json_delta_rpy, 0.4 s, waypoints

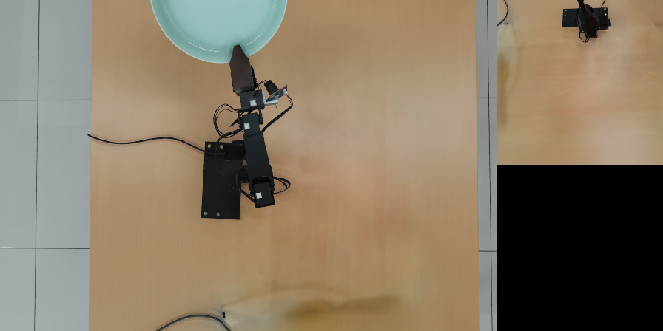R 178 31 157, 98 17 -8, -7 -7 -100, 5. Camera 0 0 706, 2 3 -100, 0 -100 -3

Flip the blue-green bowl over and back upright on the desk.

{"arm": {"position": {"x": -36.9, "y": 32.2, "z": -48.3}, "rotation": {"roll": -3.1, "pitch": 21.0, "yaw": 12.7}, "grip": 0.00}}
